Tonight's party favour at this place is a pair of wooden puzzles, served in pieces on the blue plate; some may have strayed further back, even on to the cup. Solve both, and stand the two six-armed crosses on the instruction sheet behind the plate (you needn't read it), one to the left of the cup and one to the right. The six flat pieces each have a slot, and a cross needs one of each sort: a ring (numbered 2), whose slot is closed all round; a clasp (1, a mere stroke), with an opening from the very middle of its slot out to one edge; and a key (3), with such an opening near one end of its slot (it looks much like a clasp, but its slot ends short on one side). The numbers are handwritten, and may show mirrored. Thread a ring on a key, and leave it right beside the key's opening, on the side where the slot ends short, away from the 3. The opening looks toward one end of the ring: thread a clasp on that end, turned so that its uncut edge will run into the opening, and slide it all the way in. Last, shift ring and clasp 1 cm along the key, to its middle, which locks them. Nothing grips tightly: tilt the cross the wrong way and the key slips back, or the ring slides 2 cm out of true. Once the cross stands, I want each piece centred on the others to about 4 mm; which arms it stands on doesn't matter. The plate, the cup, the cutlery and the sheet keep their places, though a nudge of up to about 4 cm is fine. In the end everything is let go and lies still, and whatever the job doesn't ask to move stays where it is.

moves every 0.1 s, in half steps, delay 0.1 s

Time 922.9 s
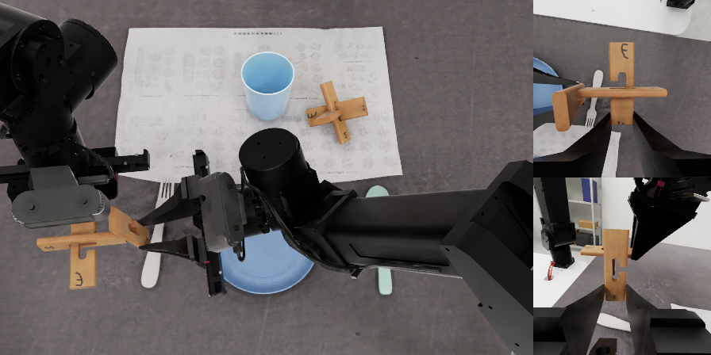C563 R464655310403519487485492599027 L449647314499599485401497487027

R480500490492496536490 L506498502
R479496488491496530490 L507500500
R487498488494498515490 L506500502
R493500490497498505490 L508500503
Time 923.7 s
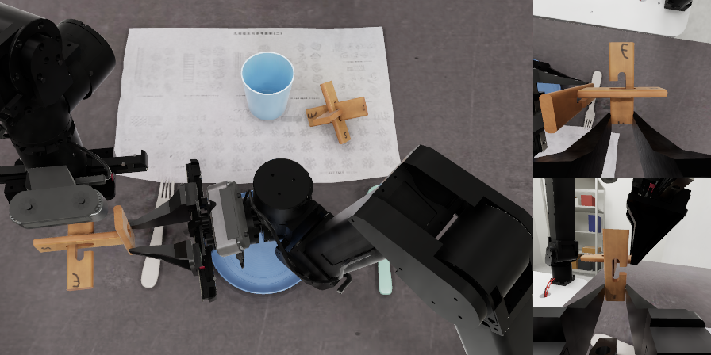C563 R461655309401499485485493599027 L449647314499599484401496487027

R495502494 L508500503
R495502494 L508500503
R496502495 L508500503
R497502493 L508500503
R497502493 L508500503
R496502495 L508500503
R497502493 L508500503
R497502493 L508500503
R497502493 L508500503
R497502493 L508500503
R497502493 L508500503
R505502496 L508500503
R512502497 L508500503
R520502497 L508500503
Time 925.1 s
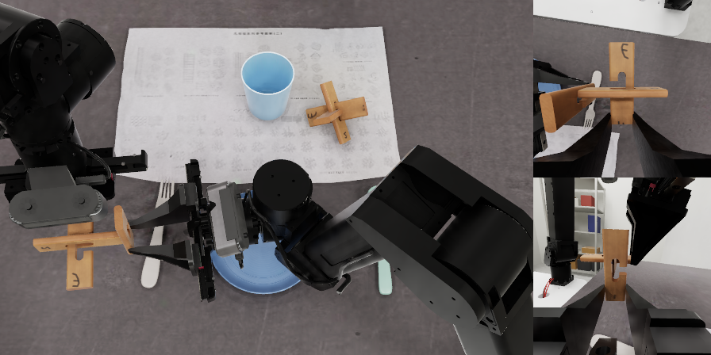C563 R461655309401499485485493599027 L449647314499599484401497487027

R523500499 L504500501
R520498497500504493490
R515496493502510487490 L494500498
R512494494507522476490 L488500499
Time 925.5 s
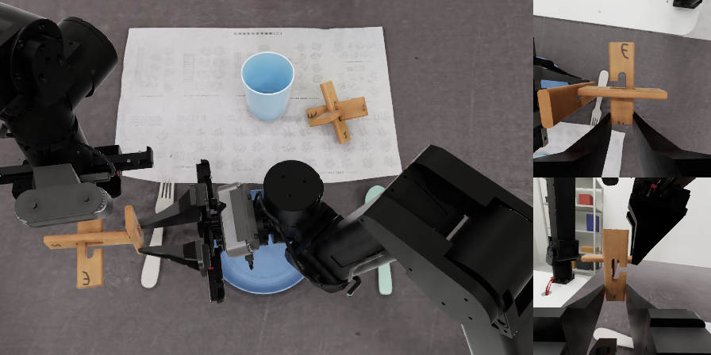C563 R464654309401503489488493599027 L452647314503599485401501487027

R513492495510530468490 L487502498498500506490
R515490496514534466490 L487502498498500506490
R518490496514534466490 L487502498500500507490
R522504501509532467490 L488500496
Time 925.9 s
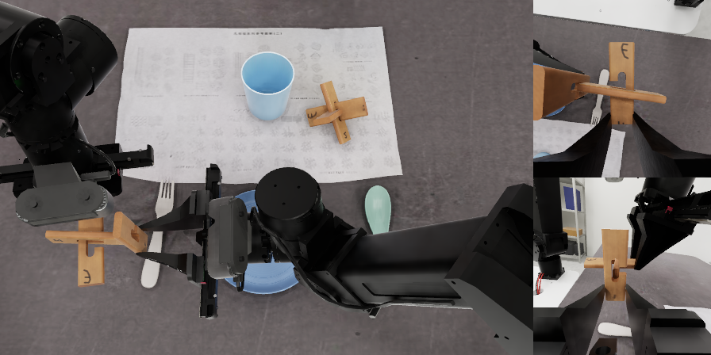C563 R465650306403521509506485599027 L452647315504599485401502486027

R522510503507528470490 L488500496
R520512507505522476490 L488500496
R519510508504516481490 L490500497
R516508509503510490490 L492500497
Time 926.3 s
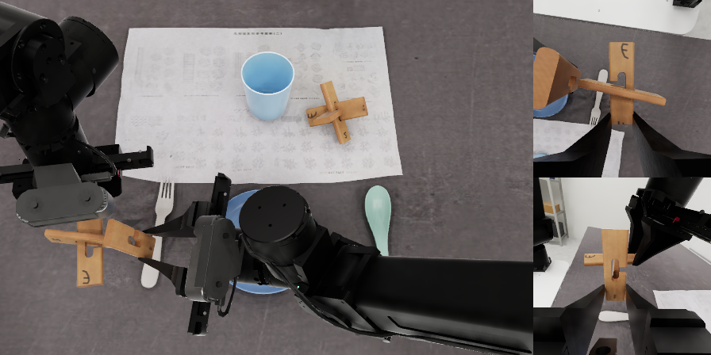C563 R467650305409534523517480596027 L451647315502599485401500487027

R511504508501506496490 L495500497
R510504507
R510504507
R508504506
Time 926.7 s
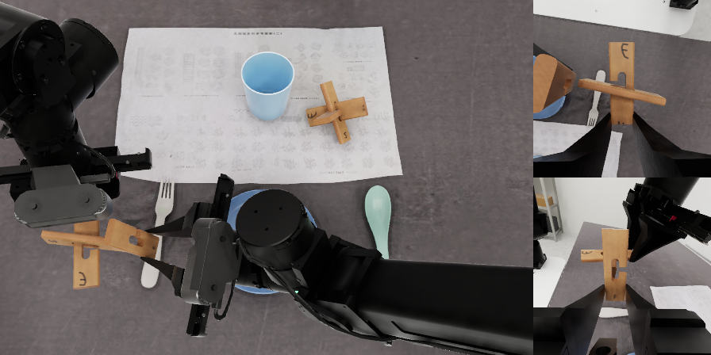C563 R468650306410535525519479596027 L450647314501599485401498487027

R508504506
R508502506
R505502503
hold
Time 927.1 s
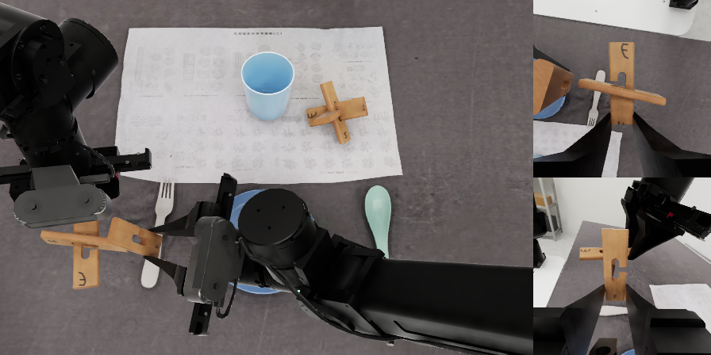C563 R468650306410536526519479596027 L450647314501599485401498487027

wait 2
R498506489496528495490
R496508475493556493490
R495508487493544495490
R497506510496522499490
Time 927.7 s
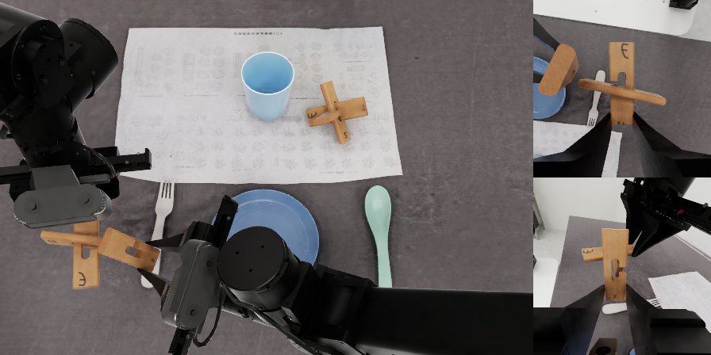C563 R467651301418540542537480591028 L450647314501599485401498487027

R494504518499510502490
R489504509
R493500510
R496494509
